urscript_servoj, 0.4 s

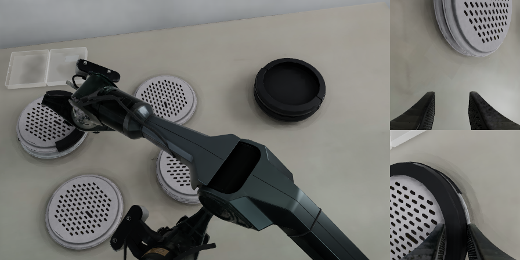R joints 47 152 -136 -6 50 70, 450 137 56, 42 30 -86, -27 -86 -43, 23. L joints -70 102 -45 -95 -21 -13, 174 -53 79, 50 -42 -76, 44 -63 64, 33. Camera 7 -28 709, 50 -8 -86, -16 -99 0
servoj([0.8204, 2.6463, -2.3779, -0.1118, 0.8802, 1.2257]) # right
rq_move(197) # right
servoj([-1.2209, 1.7847, -0.7880, -1.6536, -0.3650, -0.2278]) # left
rq_move(171) # left

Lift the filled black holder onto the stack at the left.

servoj([0.8256, 2.6519, -2.3653, -0.1165, 0.8295, 1.2188]) # right
rq_move(166) # right
rq_move(170) # left
